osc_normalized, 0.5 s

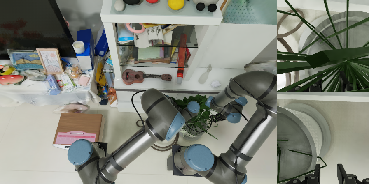R 321 -585 198, -14 19 -97, 7 -98 -20, 30. L 305 -395 187, -2 -20 -98, 7 -98 20, 30. Camera -87 2 1426, 47 2 -88, 4 -100 0

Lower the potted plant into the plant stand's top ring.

[0.000, 0.112, -0.042, 0.041, 0.001, 0.002, 0.31, 0.005, 0.136, -0.023, -0.028, 0.038, -0.015, 0.32]
